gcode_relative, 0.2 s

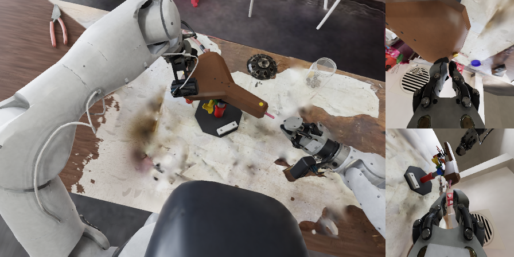R 446 -188 218, 38 92 -4, 40 -12 91, 16. L 555 133 268, 30 -20 -93, -22 94 -27, 0. Camera 159 27 868, 31 7 -95, 22 -98 0

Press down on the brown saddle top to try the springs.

T1 G91 G1 X0.0 Y0.0 Z0.0 A0.0 B0.0 C0.0 S17.1
T2 G91 G1 X1.8 Y-8.7 Z-1.5 A3.4 B-0.8 C-2.5 S0.0
